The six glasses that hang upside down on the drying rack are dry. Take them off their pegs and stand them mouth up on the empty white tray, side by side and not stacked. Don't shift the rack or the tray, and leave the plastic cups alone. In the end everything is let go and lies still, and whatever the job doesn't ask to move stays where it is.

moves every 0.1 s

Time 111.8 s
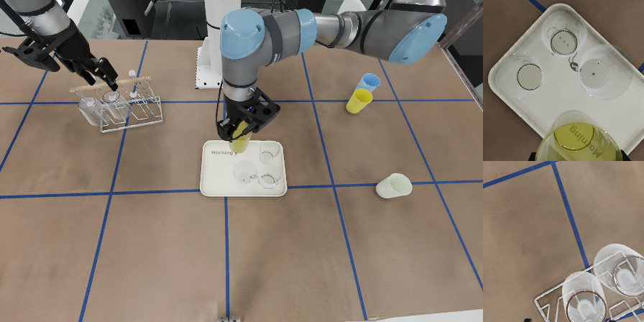C566 R402624361504600500404504529074 L504637333502600498430500428075

R490511508500501506500 L511516500
R491510507500501503500 L511515500
R491510506 L510514500
R492509505 L509513499
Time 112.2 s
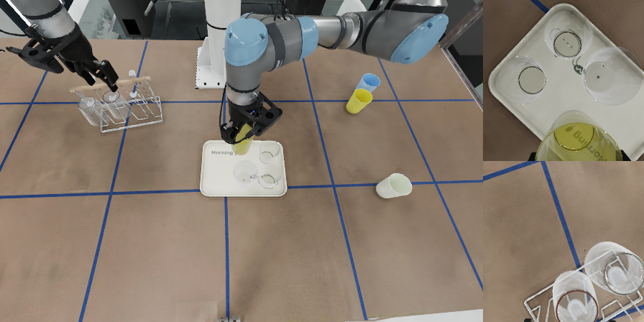C566 R399627363500600500404500529074 L506640333502600498430500429075

R493509505 L508512499
R494508504 L507510500
R495508503 L506509500
R496508502 L505509500
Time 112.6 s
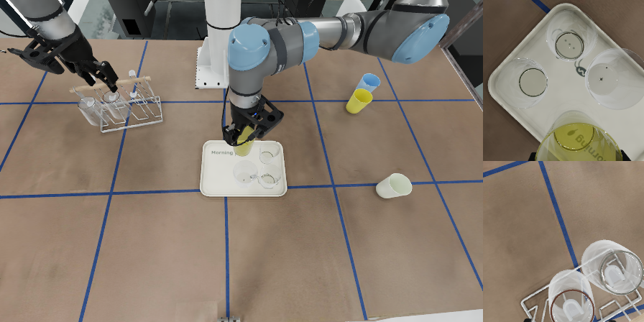C566 R398628364500600500404500529074 L508642333502600498430500429075

R497508502 L505509500
R497507501 L504509500
R497507501 L504508500
R497506501 L504507500
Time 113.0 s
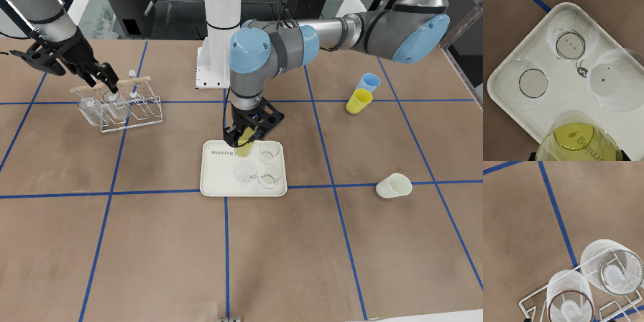C566 R398630364500600500404500529074 L508644333502600498430500429075

R498506501 L503507500
R498506501 L503506500
R498506500 L503506500
R498505500 L503506500
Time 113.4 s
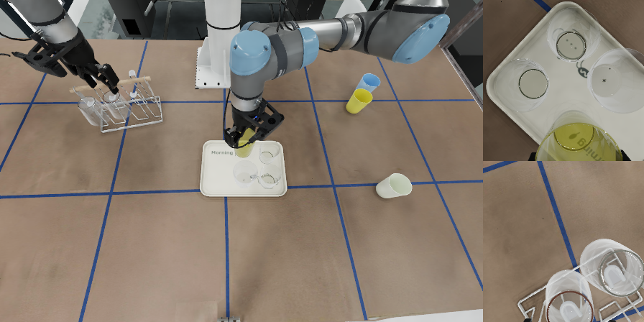C566 R398631365500600500404500529074 L509645333502600498430500429075

R498505500 L503506500
R498505500 L503506500
R498505501 L503506500
R498505501 L503506500
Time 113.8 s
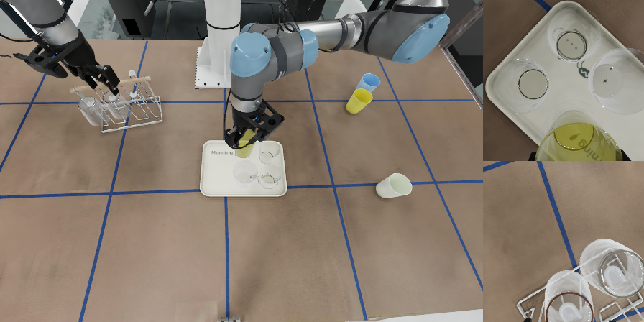C566 R397632365500600500404500529074 L509646333502600498430500429075

R498505501 L503506500
R498505501 L503506500
R498505500 L503505500
R498504500 L503504500
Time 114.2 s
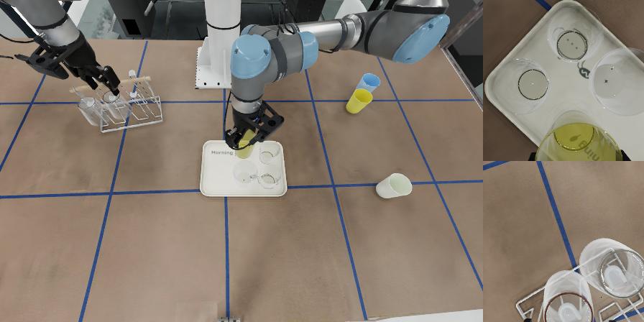C566 R397633365500600500404500529074 L509647333502600498430500429075

R498503500 L503503500
R498502500 L503503500
L502502500
L502502500
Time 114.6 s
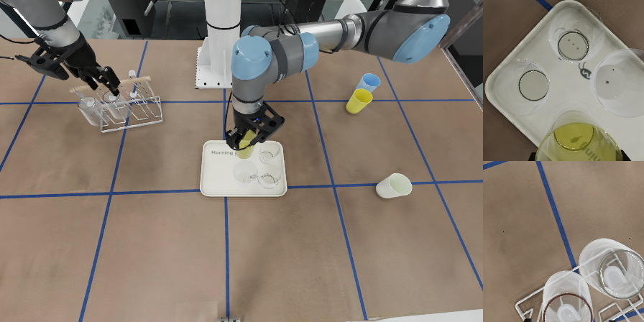C566 R397633365500600500404500529074 L510647333503600498430500428075

hold
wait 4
R501504500 L499504500
R501508501 L499508500
R502511501 L499511500
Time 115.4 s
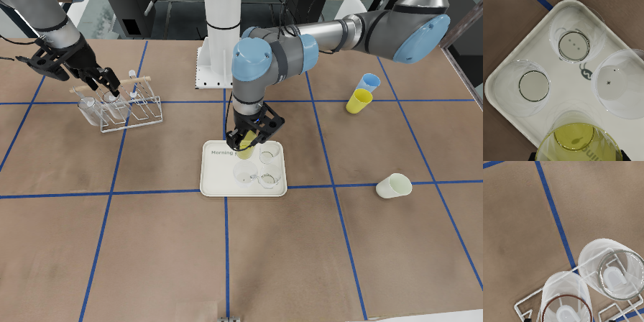C566 R397634365500600500405500530074 L510649333503600498430500428075

R502513501 L499513500
R502514501 L500513500
R501513501 L500513500
R501511501 L500511500
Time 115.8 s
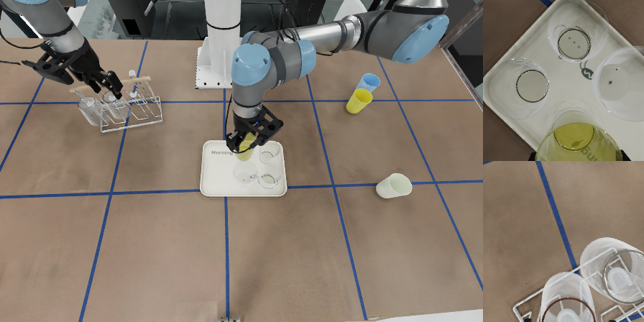C566 R397637365500600500405500530074 L510652333503600498430500428075

R501510501 L500510500
R500509501 L500509500
R500509501 L500508500
R500508500 L500508500
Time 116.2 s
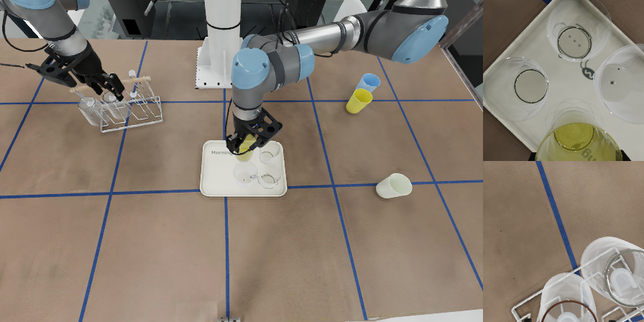C566 R397640365500600500405500530074 L510654333503600498430500428075

R500508500 L500507500
R500507500 L500507500
R500507500 L500506500
R500506500 L500506500
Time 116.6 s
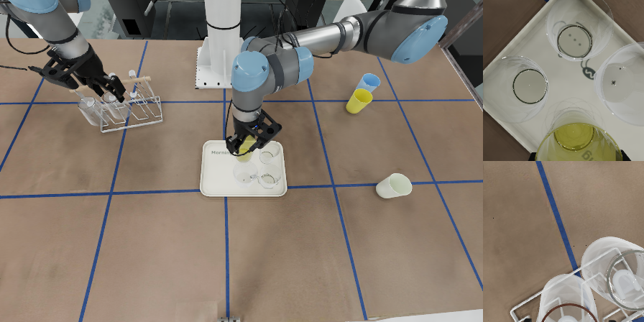C566 R397641365500600500405500530074 L510655333503600498430500428075

R500505500 L500505500
R500505500 L500505500
R500505500 L500504500
R500505500 L500504500
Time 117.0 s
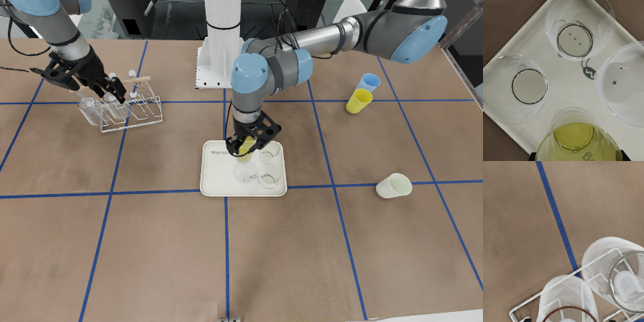C566 R397643365500600500405500530074 L510657333503600498430500428075

R500504501 L500504500
R500504501 L500504500
R501504501 L500504500
R501504500 L500504500
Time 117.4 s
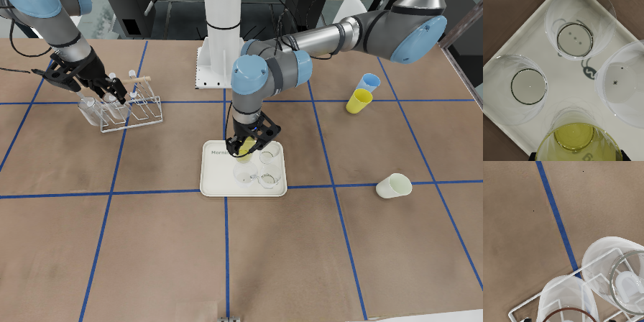C566 R397644365500600500405500530074 L510658333503600498430500428075

R500504500 L500504500
R500504500 L500504500
R501503500500500500460 L500503500500500500514
R501502500500500500460 L500502500500500500513
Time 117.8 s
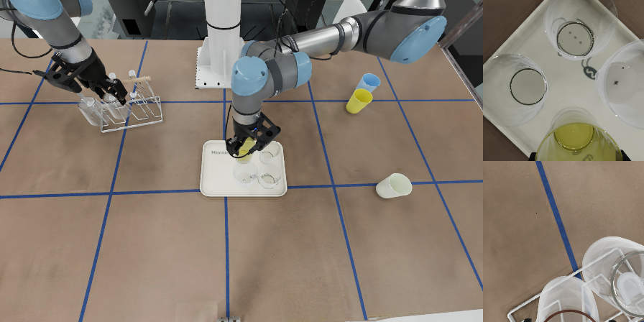C566 R397644365500600500405500530074 L510658333503600498430500428075

R501501500500500500460 L500501500500500500514
L500501500500500500514
R501500500500500500460 L500500500500500500513
R501500500500500500460
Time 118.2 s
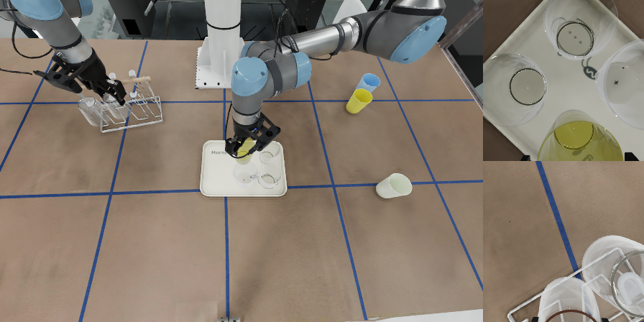C566 R397645365500600500405500530061 L510659333503600498430500428088

R500500500500500500460
R502495500500500500460 L500493500
R504490500 L500486500
R504478500 L500466500
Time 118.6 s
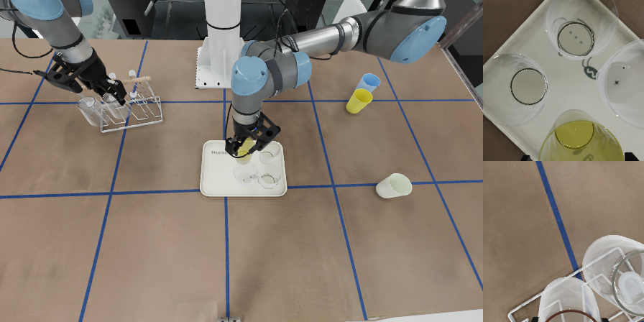C566 R398644365500600500405500530061 L510658333503600498430501428088

R504467499 L500447500
R502458499 L491432498498503507500
R501453499 L481422497497506514500
R500451500 L465422496495509520500
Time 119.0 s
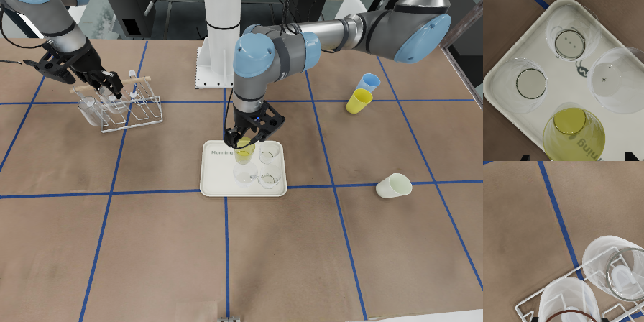C566 R398635365500600500405500530061 L508644333498600497429497430088

R500450500 L453425495494511524500
R502450498499498492490 L451436496493512526500
R504450496498496484490 L453445496492512527500
R509453490497495476490 L456453496492512527500
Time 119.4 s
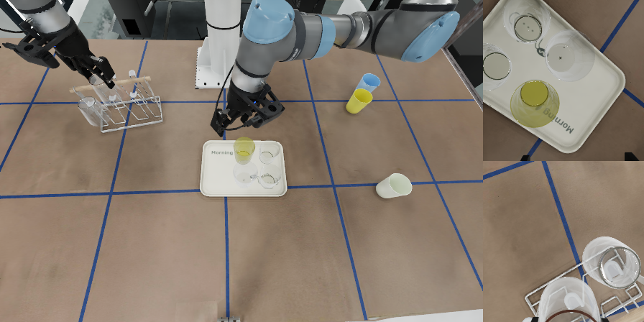C566 R399625365503600500404503529061 L498630332480598493426480436088

R514456485496494471490 L460458496491512527500
R519460479496493469490 L461461497491512527500
R521464475495493468490 L462462497491511527500
R523467472495494468490 L463463497491511527500
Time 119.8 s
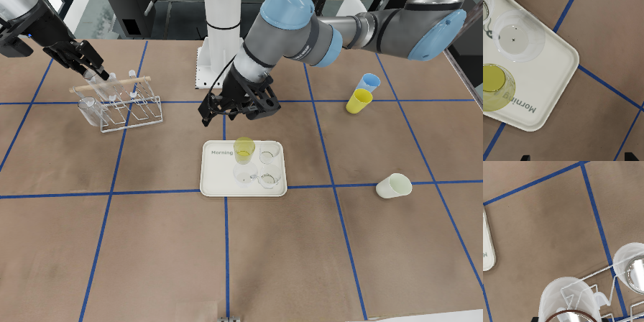C566 R404614360530595497408530523061 L487619331455589489427456447088

R523468471495494468490 L464464497491511527500
R523469470495494468490 L464464496490510527500
R523469470495494468490 L464464497490510527500
R524469469496494468490 L464464497490510527500
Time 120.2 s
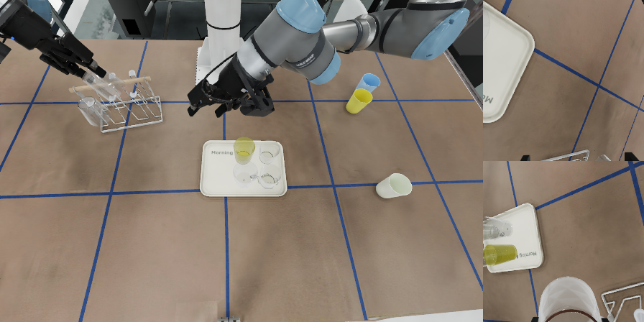C566 R410607352555583496418555518061 L478611330435575487435437458088

R523469470496494468490 L465463497490510527500
R523470470496494468490 L464462497489510527500
R523470470496494468490 L463461497489510527500
R523470470496494468490 L463461497489509527500
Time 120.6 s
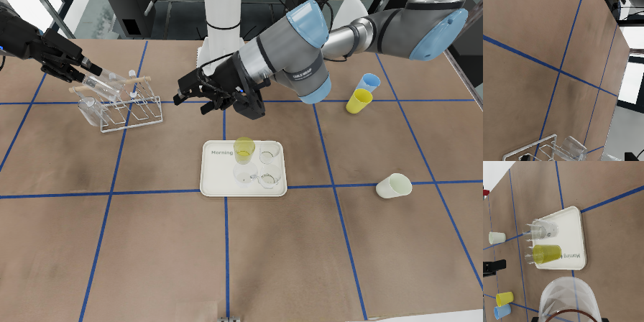C566 R417600345576565496435575512061 L469603329419558487448420469088

R523469470496494468490 L463461497488509527500
R523469470496494468490 L463462497488509527500
R523469470496494467490 L463462498488509527500
R523469470496494467490 L463462498488508527500
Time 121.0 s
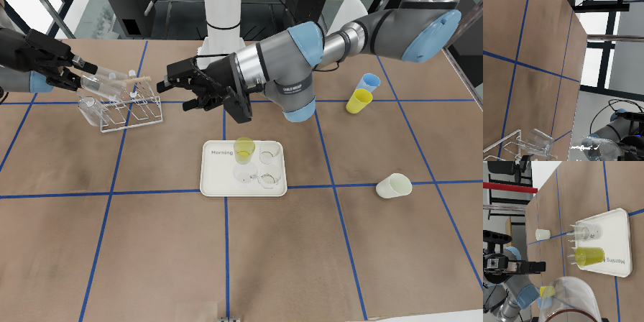C566 R423592337590543499457590507061 L461594328408537488466408481088

R523469470496493467490 L463462499488508527500
R523468470496493467490 L463462499487508527500
R523469470496493467490 L463462499487507528500
R520473475496494472490 L469467499489506524500
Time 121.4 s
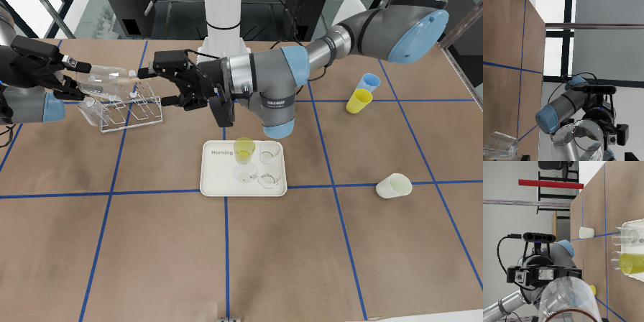C566 R429585330599517503483599503061 L452586327401514491486401493088

R516478480497495477490 L475472500491505519500
R510485487498497485490 L483480500494503513500
R506491493499498491490 L489487500496502508500
R503495496499499495490 L493492500497501504500
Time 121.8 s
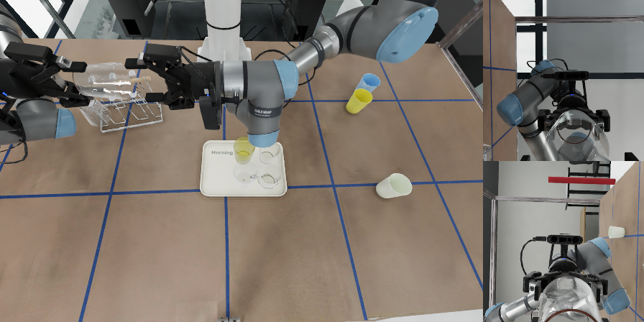C566 R432581326600502506498600501061 L447581327400502494498400499088

R501498498 L496495501
L497496501
L498497501
L498497500
